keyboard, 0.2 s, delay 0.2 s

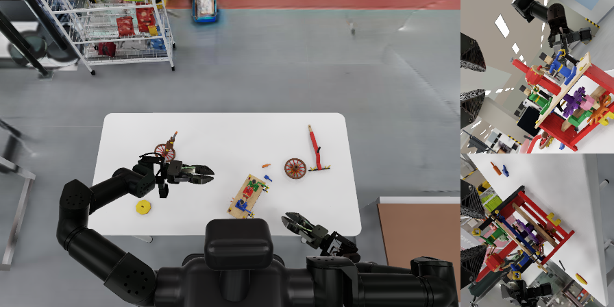R 205 1209 222, -76 25 60, -58 -68 -46, 35. L -84 1121 361, 99 5 -9, 5 56 83, 24. Camera 1346, -1 93 37, 100 1 0

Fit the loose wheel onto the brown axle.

R> d11 f2 w9 k6 e3 j4 L> a13 f1 w1 k6 q5
